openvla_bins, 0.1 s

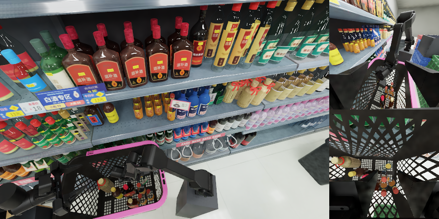R -184 399 866, -9 33 94, 97 -20 16, 45. L -327 263 534, 83 -27 48, 53 63 -56, 86. Camera 736, 0 -66 -75

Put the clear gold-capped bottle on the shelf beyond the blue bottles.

132 137 142 128 130 130 134 128 128 128 128 128 128 255
